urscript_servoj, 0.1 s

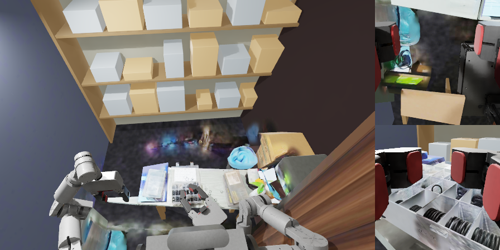R joints -48 106 87 76 -21 -115 -21, 434 16 63, 84 53 -4, 53 -85 0, 33. L joints -148 -62 126 -112 -73 133 -65, 376 428 144, -1 0 -100, -4 -100 0, 106. Camera -47 22 1266, 65 -3 -76, -7 -100 -2
servoj([-0.8408, 1.8540, 1.5251, 1.3348, -0.3637, -2.0129, -0.3708]) # right
rq_move(176) # right
servoj([-2.5835, -1.0899, 2.2005, -1.9635, -1.2662, 2.3263, -1.1302]) # left
rq_move(0) # left

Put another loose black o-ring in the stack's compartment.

servoj([-0.8409, 1.8478, 1.5332, 1.3358, -0.3742, -2.0123, -0.3754]) # right
rq_move(153) # right
